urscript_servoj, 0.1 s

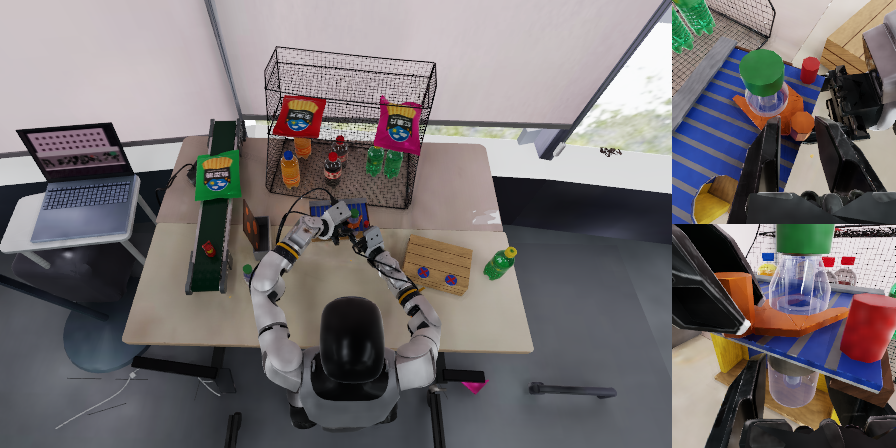R joints -46 -27 40 30 42 -7 7, 449 -36 106, 83 55 -12, 56 -83 2, 40. L joints -86 34 -60 37 -56 36 -37, 421 -17 157, 37 -71 -60, -89 -46 -1, 24. Camera -146 44 1126, 51 -2 -86, -1 -100 2
servoj([-0.7954, -0.4777, 0.6993, 0.5177, 0.7417, -0.1152, 0.1188]) # right
rq_move(130) # right
servoj([-1.4932, 0.5996, -1.0514, 0.6467, -0.9809, 0.6343, -0.6501]) # left
rq_move(180) # left

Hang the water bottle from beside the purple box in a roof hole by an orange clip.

rq_move(255) # right
servoj([-1.5010, 0.6360, -1.0420, 0.6134, -0.9907, 0.6543, -0.6673]) # left
